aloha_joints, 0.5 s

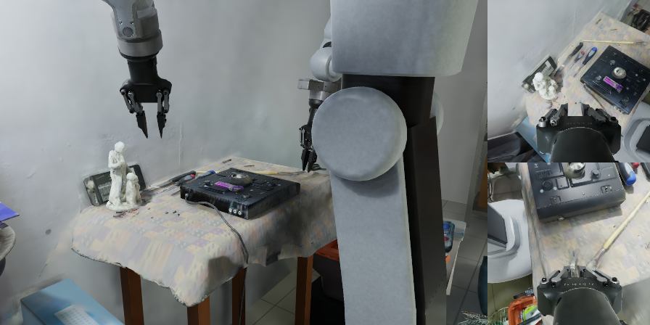R joints 30 38 -128 107 54 -15 -6, 294 -264 31, 6 25 -97, 97 -23 0, 16. L joints -56 -37 130 -120 -96 20 -6, 399 182 190, 27 -32 -91, -76 -65 0, 28. Camera -238 682 352, 60 -75 -27, -78 -63 0
[-0.973, -0.651, 2.277, -2.087, -1.676, 0.348, -0.100, 0.27, 0.529, 0.672, -2.237, 1.873, 0.945, -0.260, -0.108, 0.16]

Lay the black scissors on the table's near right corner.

[-0.973, -0.651, 2.277, -2.087, -1.676, 0.348, -0.100, 0.28, 0.485, 0.682, -2.234, 1.855, 0.938, -0.243, -0.079, 0.00]
